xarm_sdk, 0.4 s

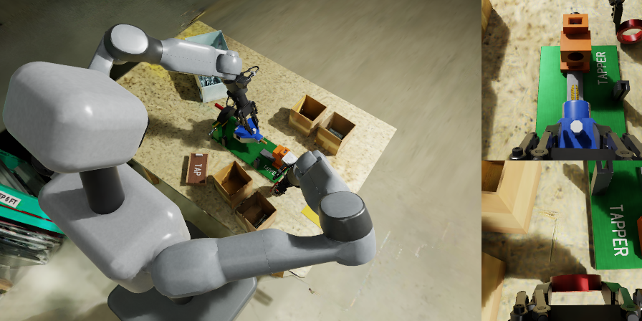R 471 -166 30, 1 34 -94, 100 -2 0, 55. L 582 34 120, -1 -49 -87, -100 1 0, 38. Camera -47 -406 1143, 41 33 -85, 63 -77 0
right.set_servo_cartesian([471.3, -166.4, 30.2, 179.9, -19.8, 88.9])
right.set_gripper_position(521)
left.set_servo_cartesian([582.1, 34.0, 119.7, 179.8, -29.2, -90.6])
left.set_gripper_position(361)

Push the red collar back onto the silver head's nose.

right.set_servo_cartesian([471.3, -166.2, 37.4, 179.9, -19.8, 88.9])
right.set_gripper_position(136)
left.set_servo_cartesian([570.2, 61.3, 155.6, 180.5, -31.0, -89.5])
left.set_gripper_position(376)
